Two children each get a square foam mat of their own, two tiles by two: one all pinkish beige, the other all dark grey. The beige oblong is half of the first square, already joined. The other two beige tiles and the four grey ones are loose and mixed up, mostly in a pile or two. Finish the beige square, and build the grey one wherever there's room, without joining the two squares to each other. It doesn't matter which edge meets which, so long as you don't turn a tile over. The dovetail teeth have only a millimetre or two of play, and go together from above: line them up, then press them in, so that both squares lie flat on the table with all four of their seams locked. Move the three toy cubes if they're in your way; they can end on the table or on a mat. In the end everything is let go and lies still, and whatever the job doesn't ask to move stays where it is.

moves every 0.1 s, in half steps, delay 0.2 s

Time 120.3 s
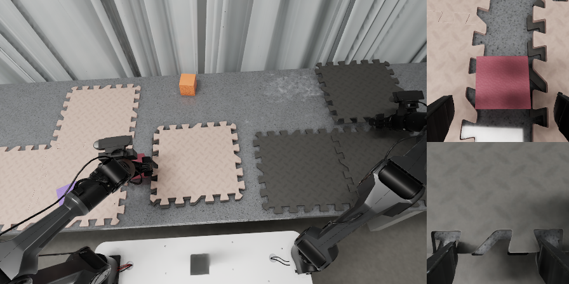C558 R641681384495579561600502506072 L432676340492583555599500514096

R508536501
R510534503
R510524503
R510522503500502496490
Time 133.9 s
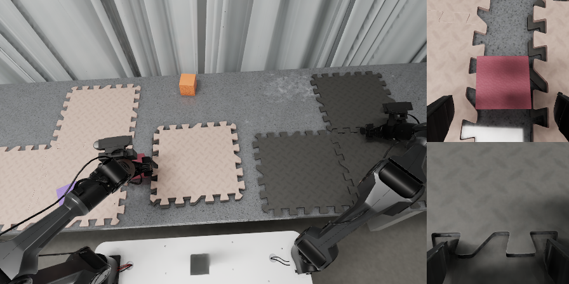C558 R641693383497579561600499506087 L432676340492583555599500514096

R500488500 L499564534
R500476500 L499560532
R500460500 L500544524
R504446500 L500528516
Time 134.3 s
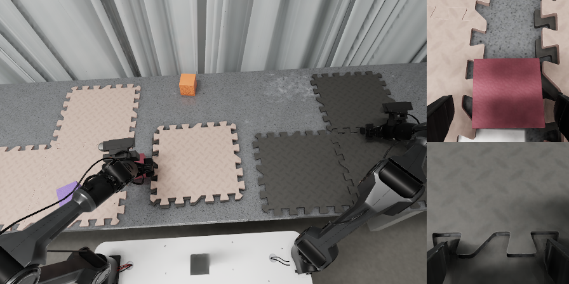C558 R641693383496579561600500506087 L431685344492583555599501514096

R508442503504506496500 L501516510
R512448505507508495500 L502510504500498498460
R512456505507506495500 L502508502500498498460
R512458505509506493500 L500506500498498498468
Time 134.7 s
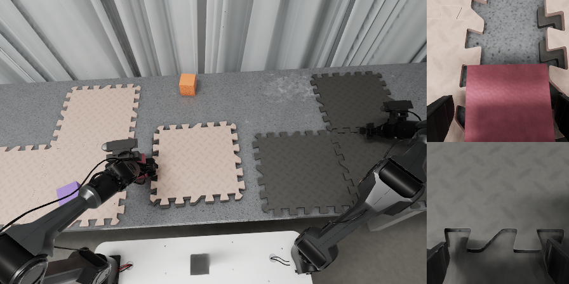C558 R639691382493581558600503508087 L431689346492582556599501513089

R511458507509506493500 L500506500498500500486
R511460507509506493500 L500506500498500500494
R511460507509506493500 L502506500
R514466505507506493500 L500504500
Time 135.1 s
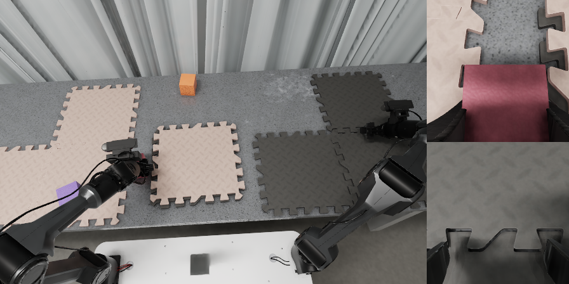C558 R639691382493581558600503508087 L431689347492582556599500514055

R511476507507504495500
R508488505504504496500 L500504500500500500506
R506496503
hold
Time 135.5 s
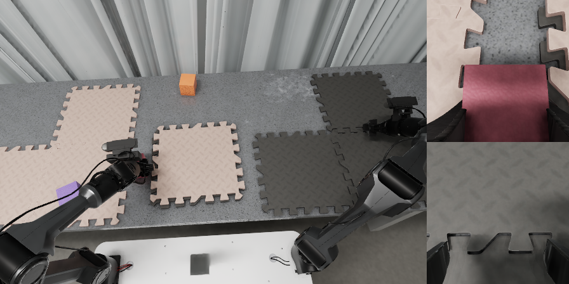C558 R640686382496580560600500506087 L431689347492583556599500514055

hold
hold
hold
L500492500
L500484500
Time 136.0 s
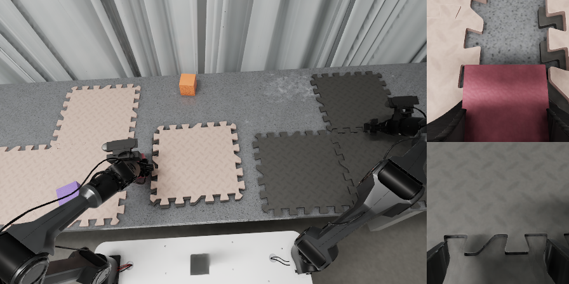C558 R641686383497579561600499506087 L431690347492583556599500514055

L500484500
L500478500
L500474500
L500470500
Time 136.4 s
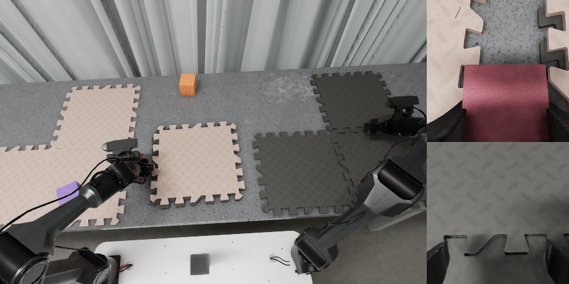C558 R641686383497579561600499506087 L431689347492583556599500513055

L500466500
L500464500
L500464500
L500470500
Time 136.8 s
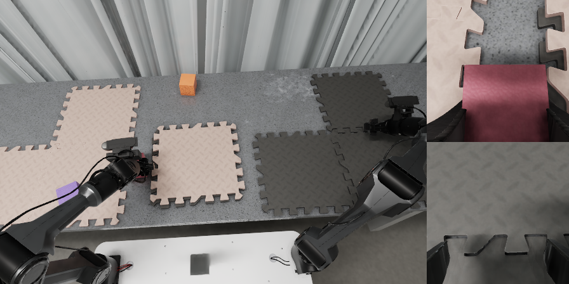C558 R641686383497579561600499506087 L431688347492583554599501514055

L500474502
L500476502
L502476502
L502478502
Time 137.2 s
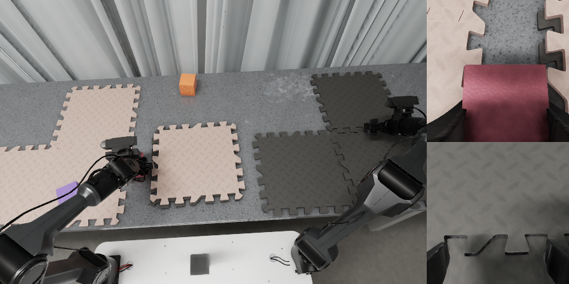C558 R641686383497579561600499506087 L431687346491584554599501514055

L502478502
L502482502
L500488500
L500494500
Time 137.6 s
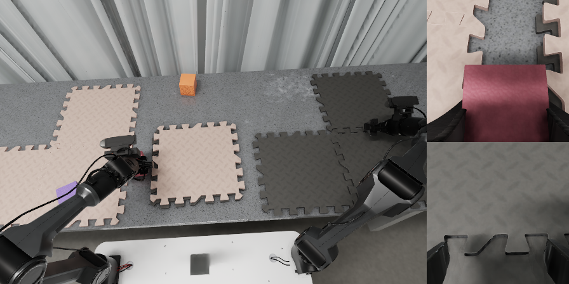C558 R641686383497579561600499506087 L431685347492583555599501514055

hold
hold
hold
L497492512500498500500
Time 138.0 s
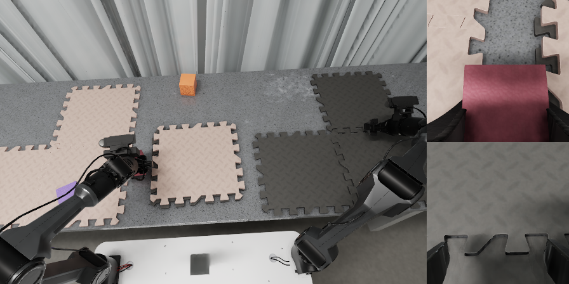C558 R641686383497579561600499506087 L431684347492583556599501514055

L491486525500494500500
L481478546500490500500
L472478559498486502500
L465484569498484502500
L461488572498484502500
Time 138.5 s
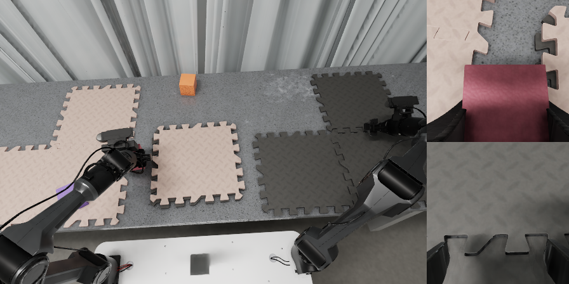C558 R641686383497579561600499506087 L429680352490582556598500517055

L457496572498484500500
L455498572500484500500
L453500570500484500500
L451502567500484500500
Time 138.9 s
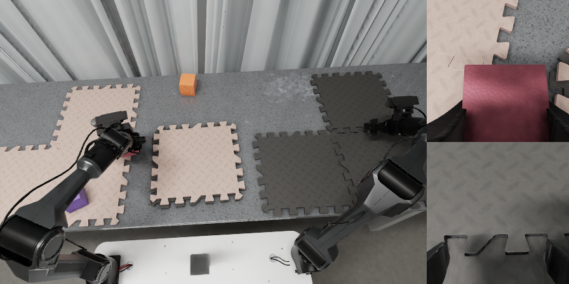C558 R641686383497579561600499506087 L423678363485583554596500527055

L465500545500490500500
L468502539502490498500
L468502535502490498500
L468502537504490498500
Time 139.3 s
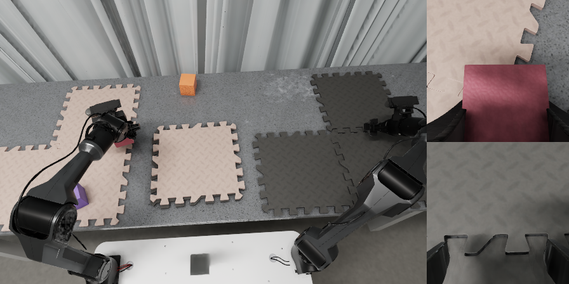C558 R641686383497579561600499506087 L416679373480583552594501534055

L477500526504494498500
L482498522504496498500
L484496522504496498500
L484496522506496499500
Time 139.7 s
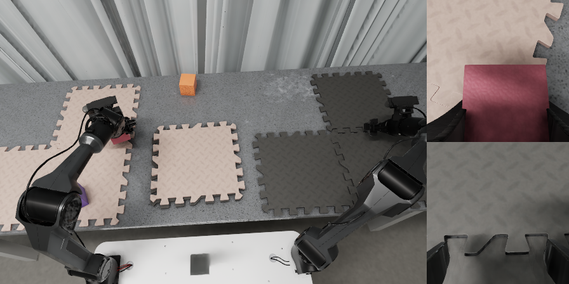C558 R641686383497579561600499506087 L412682378478584550592502539055

L486496519506496499500
L488494517506498499500
L488492519508498499500
L488490521508498499500
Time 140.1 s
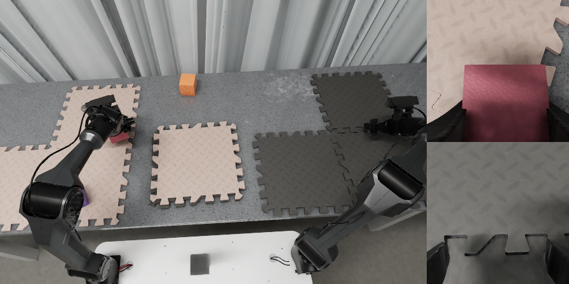C558 R641686383497579561600499506087 L409684380476584548591502541055

L488490519508498499500
L492486515508498499500
L497484512508500499500
L499482508508500499500
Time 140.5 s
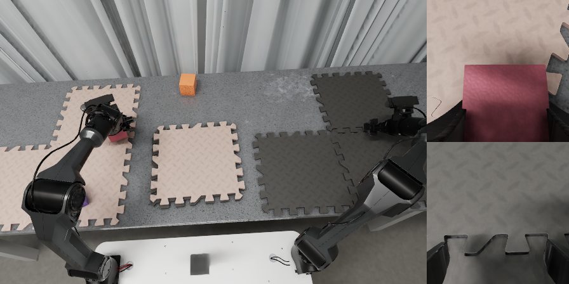C558 R641686383497579561600499506087 L408685382476584548590502543055

L499482508508500499500
L499482508508500499500
L499482506508500499500
L499484506508500499500
L500486504506500499500
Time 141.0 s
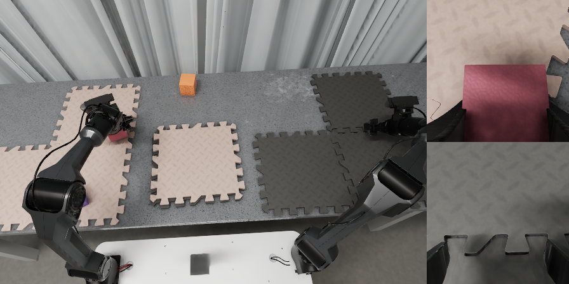C558 R641686383497579561600500506087 L408685383476584548590502543055

L498488502
L498492500
L500494500
L500498500
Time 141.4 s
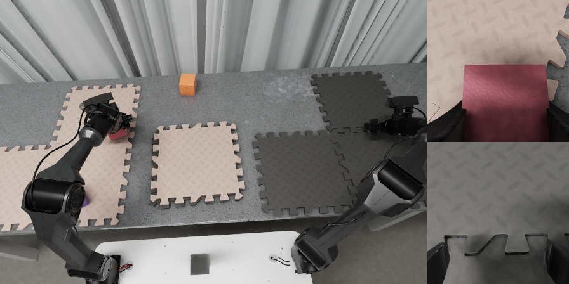C558 R641686383497579561600500506087 L407683383476583550590500543055

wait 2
L500508498
L500516498
L500524498
L500532498
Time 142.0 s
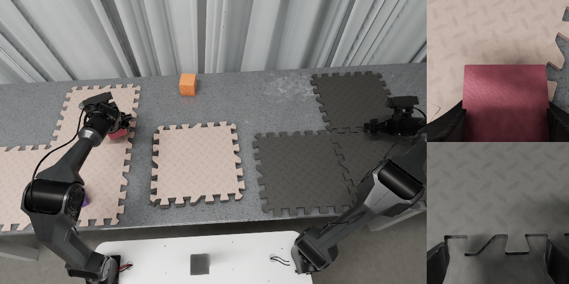C558 R641686383497579561600500506087 L407683384476583551590499543055

L500530498
L500526498
L500524496496500502540
L500522496496500502540
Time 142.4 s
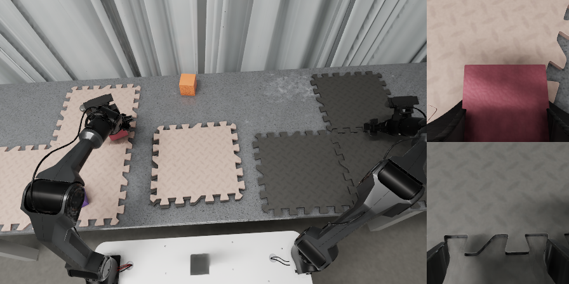C558 R641686383497579561600500506087 L407685384476582552590499543055

L500520496496500502533
L502520496494500501514
L502518496
L503520494494500499500
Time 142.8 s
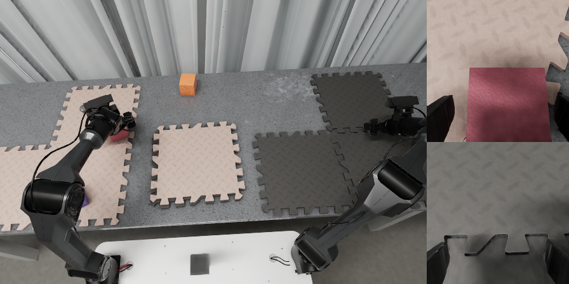C558 R641686383497579561600500506087 L407685384476581553590499543098

L500516496
L500512496
L500492496
L500474496
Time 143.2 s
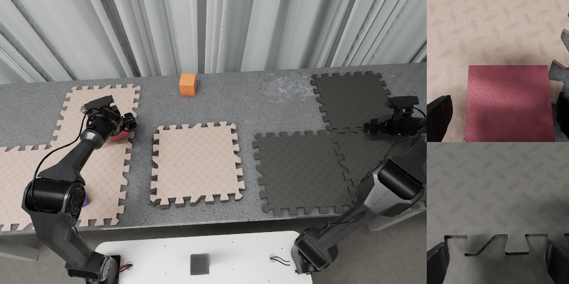C558 R641686383497579561600500506087 L407687384476582551590500543099

L500450496
L502430498
L507418493502508500500
L510416485502514500500
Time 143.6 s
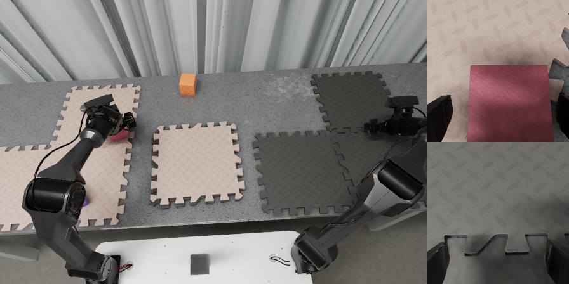C558 R641686383497579561600500506087 L407685383475583550590501543099

L519434474502528500500
L527454467502538500500
L532472463500546500500
L532486463500548498500
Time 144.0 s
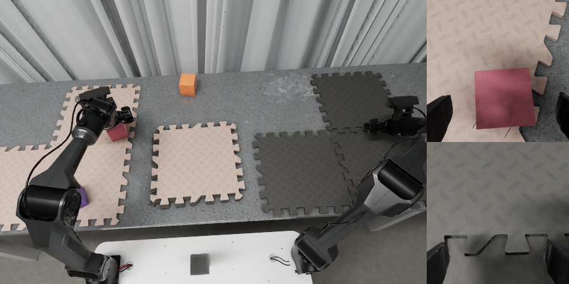C558 R641686383497579561600500506087 L409674381480583552594501534099

L531492467502548498500
L533494469504548498500
L535496469504548496496
L537496472504548496500
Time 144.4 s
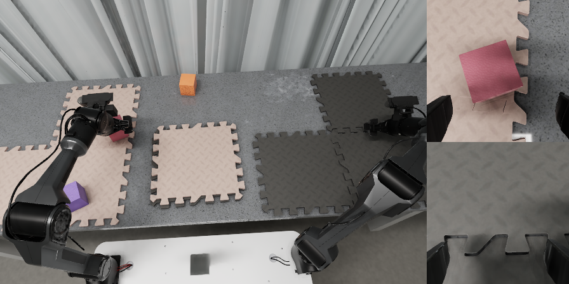C558 R641686383497579561600500506087 L414673373495585553600503505099

L537498472504546496500
L539500472505546494500
L539502472505546494500
L539502472503546494500
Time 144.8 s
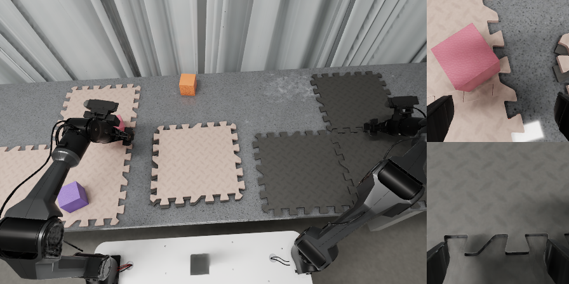C558 R641686383497579561600500506087 L418673367507585552598503481096

L541506470501546494500
L541508468501546492500
L544510466499546492495
L544510464499546490495
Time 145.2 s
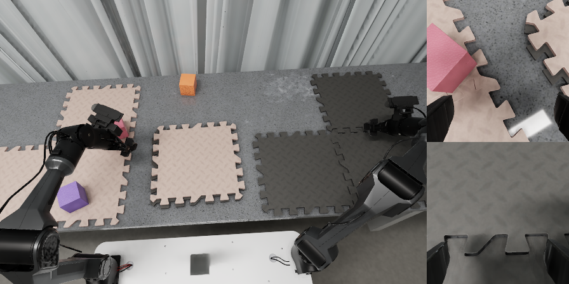C558 R641686383497579561600500506087 L422674362519586548590505456096

L546510464499544490500
L546510464499544490500
L548512465497544490500
L548514463495546489500
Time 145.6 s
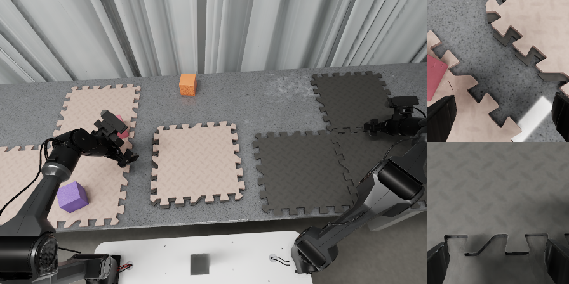C558 R641686383497579561600500506087 L426676355530586540575505434092

L550516461495546487500
L550516461495546487500
L552516459495544485495
L552518459493544485495
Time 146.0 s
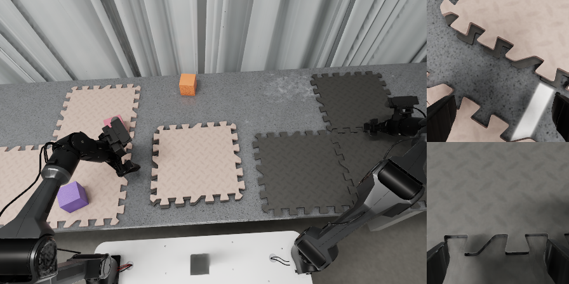C558 R641686383497579561600500506087 L430679349538587530554506416092

L552518459491542485500
L552518463491538485500
L550516467491532485500
L545512476490520483500
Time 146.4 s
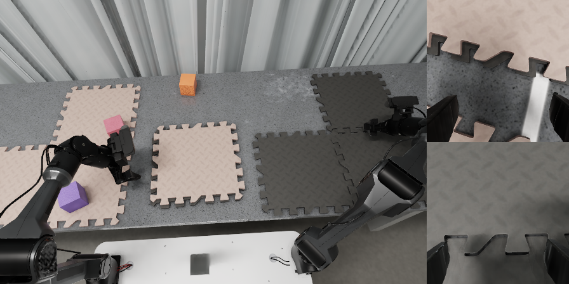C558 R641686383497579561600500506087 L434682343542588520532506405088

L542512480490514483500
L540512480488512483500
L540514478488514483500
L542514478488514483500
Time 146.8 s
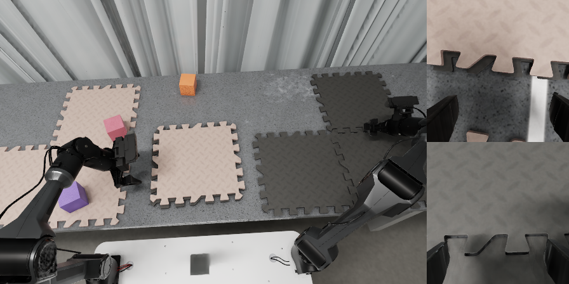C558 R641686383497579561600500506087 L436683340544589515519507402088

L542514478486514482500
L542514478486514482500
L538510482486510482500
L536508485486504480500
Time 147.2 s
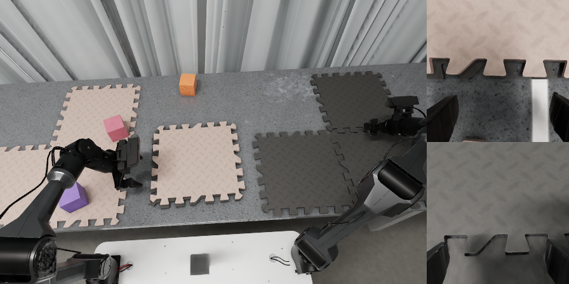C558 R641686383497579561600500506087 L437685339544589512511508401088

L533506487486500480500
L533504487486500480500
L531504489486500482500
L531504489486498482500
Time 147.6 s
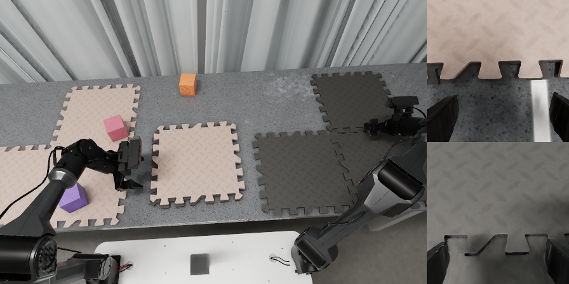C558 R641686383497579561600500506087 L438685338544589510508508401088

L529502491488498483500
L523498494493498487500
L516496498495498491500
L508496499
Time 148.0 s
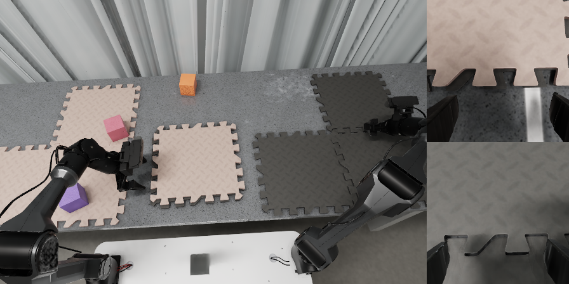C558 R641686383497579561600500506087 L440686337549587506508503400088

L504498498
hold
hold
hold
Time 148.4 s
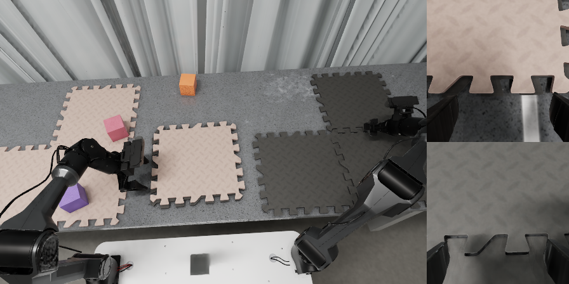C558 R641686383497579561600500506087 L442686337551586505508501400088

L508506503
L518514502500502500500
L520520504
L516524506
